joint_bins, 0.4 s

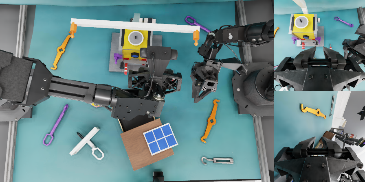R joints -31 3 51 52 68 122, -33 -213 73, -75 15 -64, -64 5 76, 25. L joints -10 36 -26 -140 -85 79, 44 -62 140, 64 -6 -76, -8 -100 1, 27. Camera -150 0 778, 20 -1 -98, -2 -100 0

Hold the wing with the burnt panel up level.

99 130 141 165 139 119 105 128 127 130 129 129 126 107
